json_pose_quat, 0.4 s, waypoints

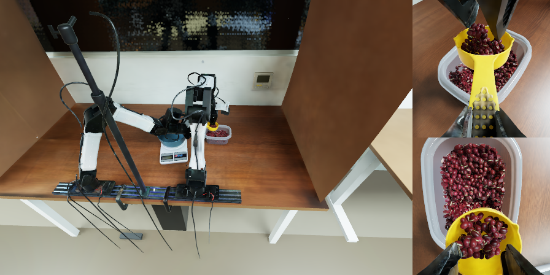R 374 -309 154, -5 -16 -99, -100 3 4, 30. L 319 -229 137, 49 -73 -48, -83 -56 0, 18. Camera -454 -335 817, 72 6 -69, 6 -100 -2
{"right": {"position": [0.374, -0.309, 0.154], "rotation": [0.072, 0.695, -0.714, 0.040], "gripper": 0.030}, "left": {"position": [0.319, -0.229, 0.137], "rotation": [0.240, 0.758, -0.404, 0.451], "gripper": 0.018}}

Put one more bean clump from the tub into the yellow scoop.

{"right": {"position": [0.374, -0.299, 0.179], "rotation": [0.062, 0.694, -0.715, 0.056], "gripper": 0.029}, "left": {"position": [0.320, -0.230, 0.139], "rotation": [0.241, 0.757, -0.405, 0.453], "gripper": 0.003}}
